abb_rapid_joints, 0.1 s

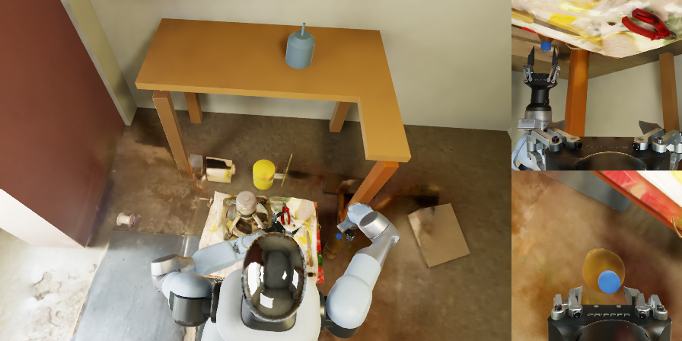R joints 13 59 -118 43 15 24 -26, 490 -415 -22, 0 1 -100, 80 60 1, 61. L joints 34 -60 42 -88 143 5 8, 476 -126 184, 62 -74 -26, 77 64 0, 103. Camera -139 35 1568, 54 3 -84, 7 -100 1
T_ROB_R: MoveAbsJ [12.7,58.8,-118.2,42.9,14.9,24.3,-26.2], vmax, fine, tool0;
T_ROB_R: g_MoveTo 60.9;
T_ROB_L: MoveAbsJ [34.2,-59.9,42.0,-88.0,143.2,5.2,8.4], vmax, fine, tool0;
T_ROB_L: g_MoveTo 103.2;

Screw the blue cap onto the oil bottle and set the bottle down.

T_ROB_R: MoveAbsJ [19.3,55.7,-119.2,50.7,13.8,22.2,-27.9], vmax, fine, tool0;
T_ROB_R: g_MoveTo 61.9;
T_ROB_L: g_MoveTo 103.3;
